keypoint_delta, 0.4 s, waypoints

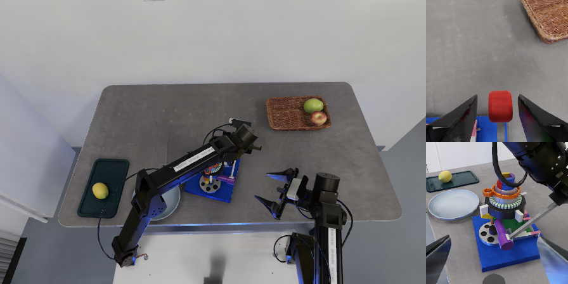R 146 741 296, -82 32 47, 49 0 87, 83. L 79 781 504, 19 69 70, 96 0 -26, 39. Camera 986, -2 85 53, 100 3 0

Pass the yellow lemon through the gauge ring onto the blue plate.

R500500500498500497503501504 L488474477503500499494500501
